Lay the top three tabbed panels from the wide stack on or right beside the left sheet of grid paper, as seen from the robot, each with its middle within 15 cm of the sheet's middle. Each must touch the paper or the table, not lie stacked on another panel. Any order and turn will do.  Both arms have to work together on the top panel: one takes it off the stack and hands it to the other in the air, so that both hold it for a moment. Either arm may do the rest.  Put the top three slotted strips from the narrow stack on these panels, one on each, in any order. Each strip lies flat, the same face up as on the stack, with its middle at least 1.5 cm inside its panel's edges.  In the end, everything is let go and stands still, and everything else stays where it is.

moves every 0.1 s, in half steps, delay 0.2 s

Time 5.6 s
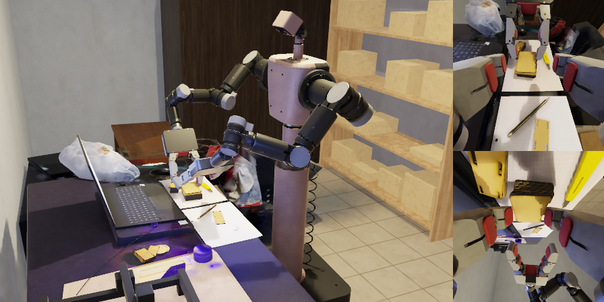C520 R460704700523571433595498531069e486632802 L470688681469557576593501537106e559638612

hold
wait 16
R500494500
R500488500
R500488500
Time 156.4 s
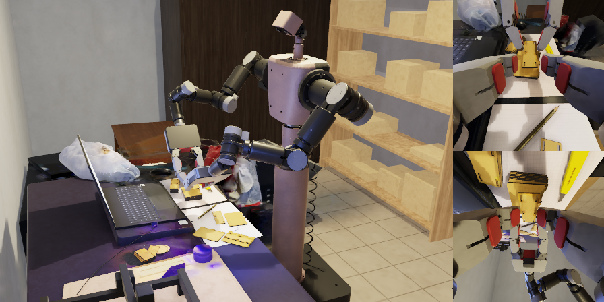C520 R463700700523571433595499532033e487636804 L466699689468557576593504536056e558643619

hold
hold
hold
hold
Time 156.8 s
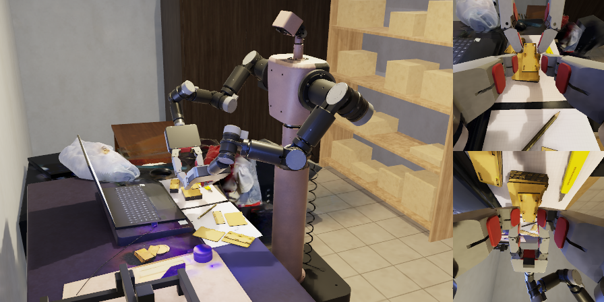C520 R463700700523571433595499532033e487636804 L466699691468557576593504536056e558643620

L500502500500500500495
L500504500500500500495
L500502500500500500494
L500500500500500500494
L500500500500500500494
L499502502500500500495
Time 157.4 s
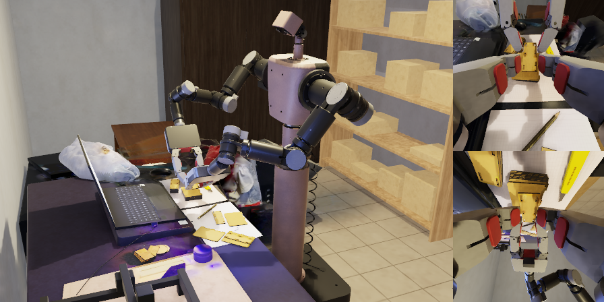C520 R463700700523571433595499532033e487636804 L466700691468557576593504536043e558643620

hold
L500500500500500500493
L500500500500500500494
L499500502500500500508
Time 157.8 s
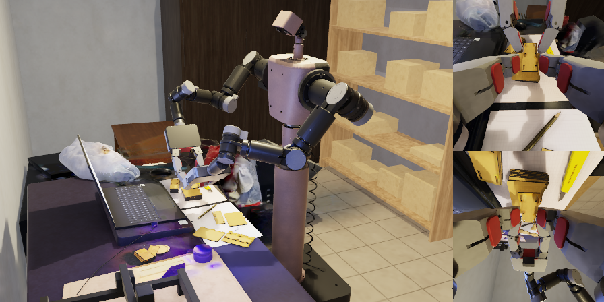C520 R463699699523570433595499532033e487636803 L466700691468557576593504536030e558643621

hold
hold
L500500500500500500505
hold
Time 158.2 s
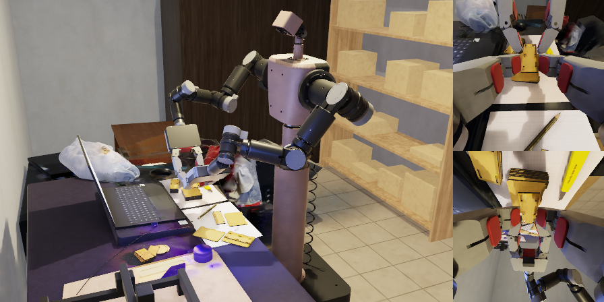C520 R463699699523570433595500532033e487636803 L466700691468557576593504536031e558643621

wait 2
R500500500500500500518
R500500500500500500518
R499500502500500500520
R499498502500500500519
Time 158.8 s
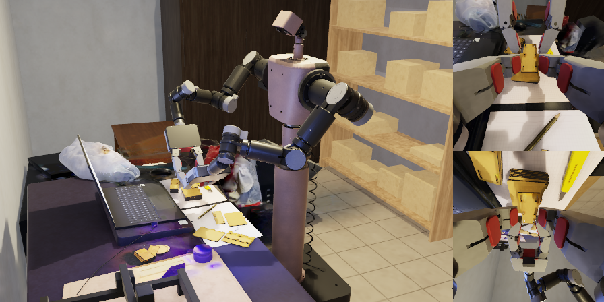C520 R463699699523570433595500532048e487636803 L466700691468557576593504536031e558643621

R499496504500500500519
R498494506500500500514
R492490516 L504498489
R489486526 L507494479
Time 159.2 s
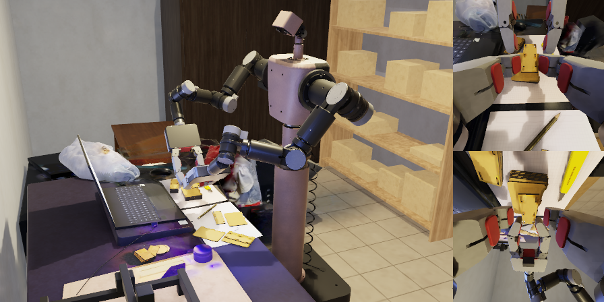C520 R463699700523571433595499532079e487636805 L466700691468557576593504536031e558643620

R463488544500512500500 L517492453
R441492558500524500500 L523486430498496499500
R427506557500534500500 L528490404496482499500
R419518549500542500500 L533494389498472499500
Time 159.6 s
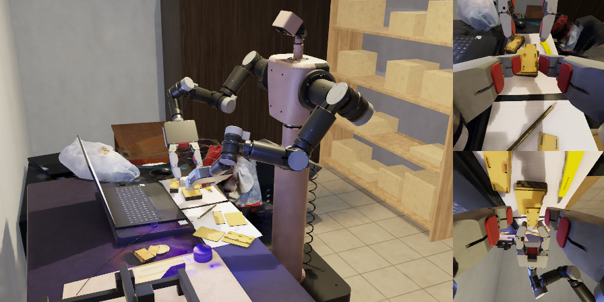C520 R456696709517571431597499523077e488640809 L469698682468558575593504537031e563645616

R443522535500532500500 L537506384497468497500
R467518520500518500500 L537506384495464496500
R484520509500510500500 L538506382494462498500
R497522503 L538506382496462499500
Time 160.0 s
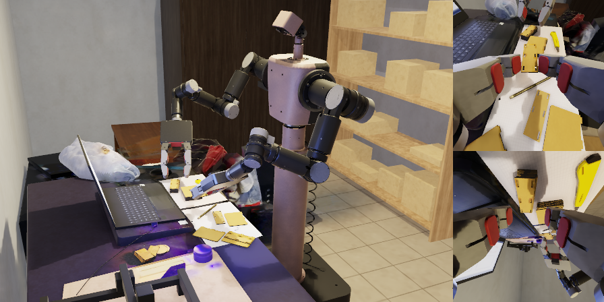C520 R443700716501571429600499500077e492648815 L476697657452560564581503558031e580652609

R501512503 L538506382497462497500
L538506382495464496500
L533506395497468497500
L529508406497470497500
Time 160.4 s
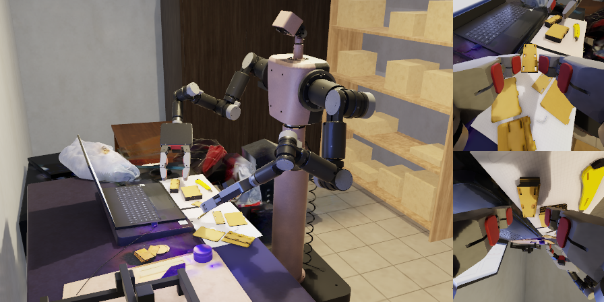C520 R442703717500571429600499498077e494650815 L484698631437563546561504579031e597658608

L523514430496476499500
L515520452498484499500
L509532474500492500500
L504538489
